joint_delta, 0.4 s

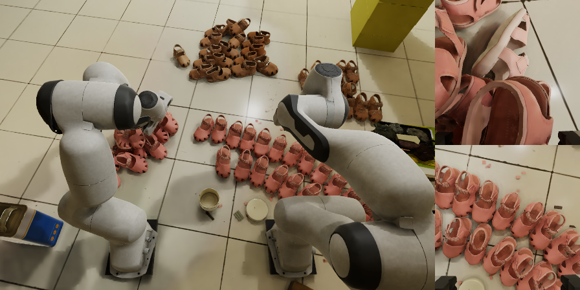R joints 1 -39 -1 -159 -1 120 44, 323 -312 322, -1 -1 -100, 3 -100 1, 78. L joints -18 21 18 -140 60 184 -78, 510 247 106, 37 5 -93, 82 -50 29, 78. Camera -182 -6 1109, 48 -1 -88, 0 -100 1

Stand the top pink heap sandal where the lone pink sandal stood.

L501495499497500499501491
